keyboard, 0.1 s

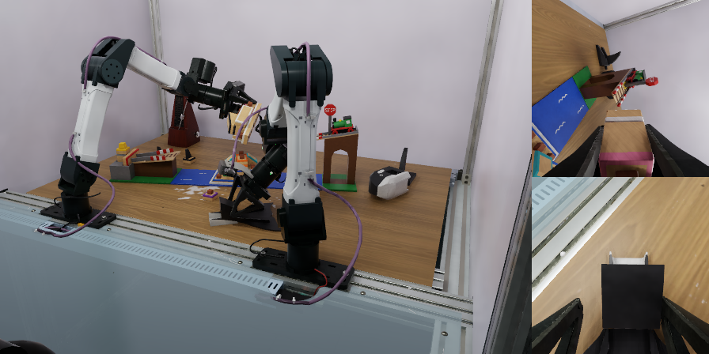R -80 462 969, -68 72 -15, -21 1 98, 61. L -45 293 1320, 96 23 -14, 18 -94 -28, 31. Camera 503, 0 37 93, 100 0 0

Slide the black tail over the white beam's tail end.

R> a2 f2 L> x13
